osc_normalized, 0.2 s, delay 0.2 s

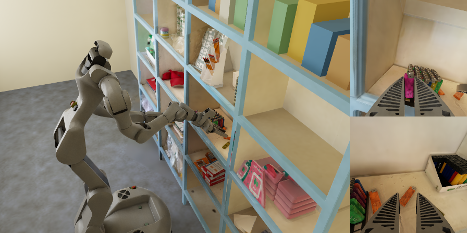R 694 -109 48, 79 -23 -57, -22 -97 7, 44. L 597 112 85, 98 8 -19, 13 -96 25, 22. Base. Camera -183 -1477 1269, 30 77 -56, 93 -37 0

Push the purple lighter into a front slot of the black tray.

[0.010, -0.007, -0.005, 0.008, 0.010, -0.021, 0.25, 0.005, 0.001, -0.004, 0.003, 0.000, 0.003, 0.82, 0.000, 0.000, 0.000]
